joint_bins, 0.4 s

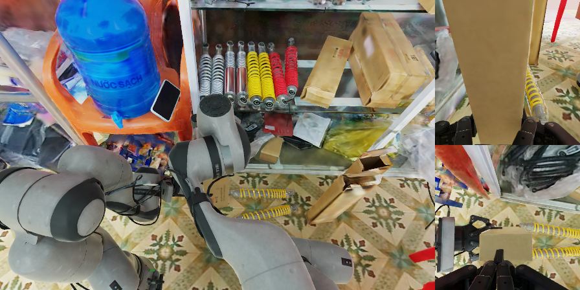R joints -10 -49 40 -138 28 105 8, 311 -28 411, 19 3 -98, 12 -99 -1, 0. L joints -45 -5 26 -165 -105 123 159, 308 -5 173, 11 -91 -41, -99 -12 0, 53. Camera -119 -43 1143, 56 0 -83, -1 -100 -1

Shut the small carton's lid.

125 108 110 122 131 122 135 1 128 128 128 128 128 128 128 35
